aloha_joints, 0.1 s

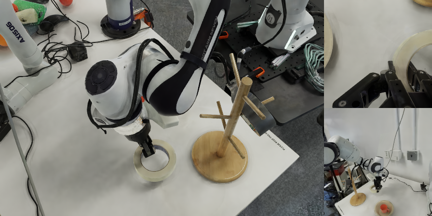R joints 10 44 6 -91 1 122 21, 608 187 62, -24 3 -97, 11 99 0, 23. Camera 761 551 823, -26 -50 -83, -88 47 0
[0.175, 0.774, 0.110, -1.581, 0.020, 2.136, 0.360, 0.26]

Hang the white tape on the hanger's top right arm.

[0.176, 0.783, 0.110, -1.566, 0.021, 2.131, 0.358, 0.00]
